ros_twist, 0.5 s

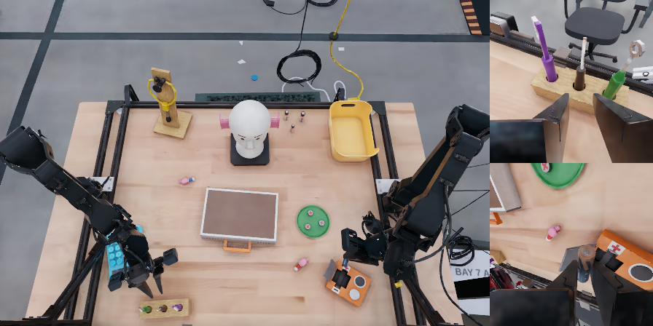R -172 -286 99, -14 52 -85, -20 -85 -49, 13. L -261 234 78, -73 -34 -60, -42 91 0, 23. Camera -308 -17 1031, 40 2 -91, 1 -100 -1

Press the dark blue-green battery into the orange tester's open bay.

right_twist: {linear: {x: -0.058, y: 0.000, z: -0.057}, angular: {x: -0.32, y: 0.31, z: -0.32}}
right_gripper: {position: 0.000}
left_twist: {linear: {x: 0.000, y: 0.000, z: 0.000}, angular: {x: 0.00, y: 0.00, z: 0.00}}
left_gripper: {position: 0.023}
